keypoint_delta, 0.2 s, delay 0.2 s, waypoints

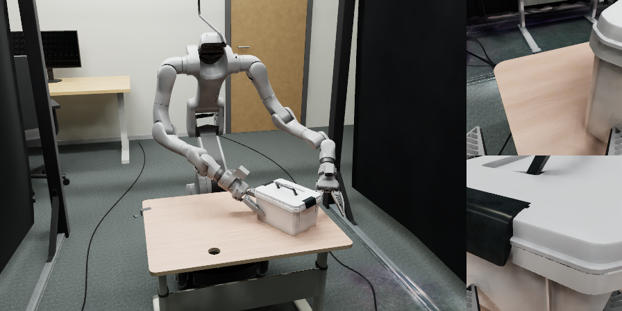R 146 858 1681, 82 50 -28, -32 -1 -95, 119. L 408 863 1640, -12 60 -79, -99 0 14, 118. Camera 904, 0 34 94, 100 0 0

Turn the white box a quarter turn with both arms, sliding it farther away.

R539502526512498441443502464 L507492444498502501508503504
